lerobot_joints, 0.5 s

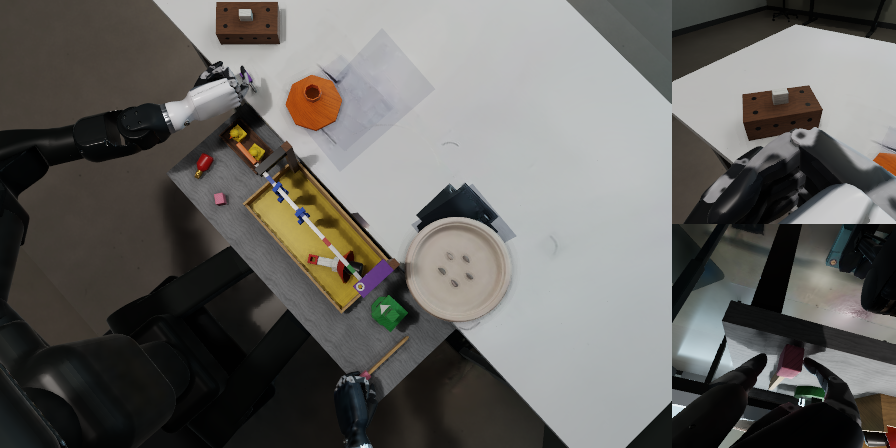R joints -35 -68 81 -1 -99 4 -28, 349 -282 -48, 62 4 -78, -28 94 -18, 33, tips -12 83 179, -16 135 188, -23 87 125, -40 84 125, -57 84 116. L joints -27 52 -31 1 118 -7 -9, 521 395 105, 67 59 -45, 66 -75 -1, 36, tips 21 93 170, 22 153 175, 26 104 118, 46 107 114, 62 108 107. Camera 437 -63 1102, 6 8 -100, 80 -61 0
{"right_j1.pos": -35.4, "right_j2.pos": -67.8, "right_j3.pos": 81.0, "right_j4.pos": -1.0, "right_j5.pos": -98.9, "right_j6.pos": 4.0, "right_j7.pos": -27.9, "right_grip.pos": 37, "right_thumb_x.pos": -11.9, "right_thumb_y.pos": 83.2, "right_thumb_z.pos": 178.5, "right_index_x.pos": -16.2, "right_index_y.pos": 135.5, "right_index_z.pos": 188.5, "right_middle_x.pos": -22.6, "right_middle_y.pos": 86.9, "right_middle_z.pos": 125.2, "right_ring_x.pos": -39.7, "right_ring_y.pos": 83.9, "right_ring_z.pos": 125.0, "right_little_x.pos": -57.3, "right_little_y.pos": 83.7, "right_little_z.pos": 116.4, "left_j1.pos": -27.5, "left_j2.pos": 51.9, "left_j3.pos": -31.1, "left_j4.pos": 1.0, "left_j5.pos": 117.9, "left_j6.pos": -7.0, "left_j7.pos": -8.7, "left_grip.pos": 39, "left_thumb_x.pos": 21.4, "left_thumb_y.pos": 92.7, "left_thumb_z.pos": 169.9, "left_index_x.pos": 22.2, "left_index_y.pos": 152.6, "left_index_z.pos": 174.9, "left_middle_x.pos": 25.8, "left_middle_y.pos": 104.4, "left_middle_z.pos": 118.1, "left_ring_x.pos": 46.3, "left_ring_y.pos": 106.8, "left_ring_z.pos": 113.8, "left_little_x.pos": 61.7, "left_little_y.pos": 108.2, "left_little_z.pos": 107.3}

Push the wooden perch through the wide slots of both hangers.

{"right_j1.pos": -35.6, "right_j2.pos": -67.5, "right_j3.pos": 81.0, "right_j4.pos": -0.6, "right_j5.pos": -99.0, "right_j6.pos": 3.7, "right_j7.pos": -28.4, "right_grip.pos": 7, "right_thumb_x.pos": -9.7, "right_thumb_y.pos": 88.2, "right_thumb_z.pos": 177.5, "right_index_x.pos": -15.1, "right_index_y.pos": 126.8, "right_index_z.pos": 187.3, "right_middle_x.pos": -22.6, "right_middle_y.pos": 86.9, "right_middle_z.pos": 125.2, "right_ring_x.pos": -39.7, "right_ring_y.pos": 83.9, "right_ring_z.pos": 125.0, "right_little_x.pos": -57.3, "right_little_y.pos": 83.7, "right_little_z.pos": 116.4, "left_j1.pos": -15.6, "left_j2.pos": 60.7, "left_j3.pos": -37.2, "left_j4.pos": -26.7, "left_j5.pos": 123.3, "left_j6.pos": -6.5, "left_j7.pos": -15.9, "left_grip.pos": 37, "left_thumb_x.pos": 21.4, "left_thumb_y.pos": 93.0, "left_thumb_z.pos": 169.8, "left_index_x.pos": 22.2, "left_index_y.pos": 152.3, "left_index_z.pos": 174.9, "left_middle_x.pos": 25.8, "left_middle_y.pos": 104.4, "left_middle_z.pos": 118.1, "left_ring_x.pos": 46.3, "left_ring_y.pos": 106.8, "left_ring_z.pos": 113.8, "left_little_x.pos": 61.7, "left_little_y.pos": 108.2, "left_little_z.pos": 107.3}
